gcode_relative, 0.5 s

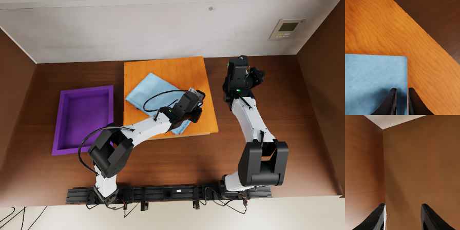R 426 -390 278, 51 -80 -31, -10 -41 91, 34. L 360 -144 125, 50 -51 -70, -61 -78 13, 13. Camera -33 -29 918, 42 0 -91, -3 -100 -1

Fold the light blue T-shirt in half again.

T1 G91 G1 X0.0 Y-0.3 Z0.3 A0.0 B0.0 C0.0 S35.0
T2 G91 G1 X-2.1 Y-15.3 Z4.3 A0.0 B0.2 C-0.1 S0.0
